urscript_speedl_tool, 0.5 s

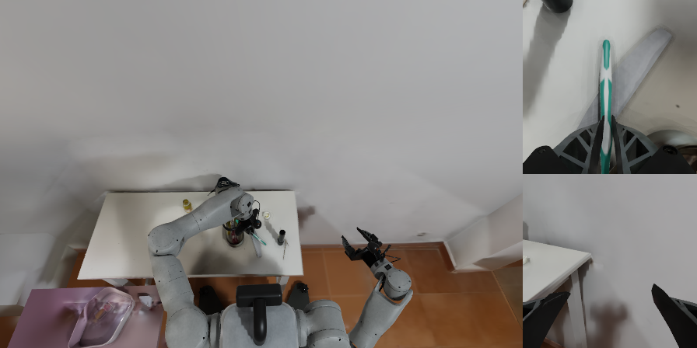R 406 1087 455, -40 28 88, 91 -1 42, 82. L -17 1189 496, 20 97 -14, -59 0 -81, 10. Camera 1212, 2 82 57, 100 -2 0

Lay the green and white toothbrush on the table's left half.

speedl(in_tool([0.000, 0.000, 0.000, 0.00, 0.00, 0.00]), a=5) # right
rq_move(0) # right
speedl(in_tool([0.041, -0.001, -0.067, -0.01, 0.00, -0.01]), a=5) # left
rq_move(255) # left
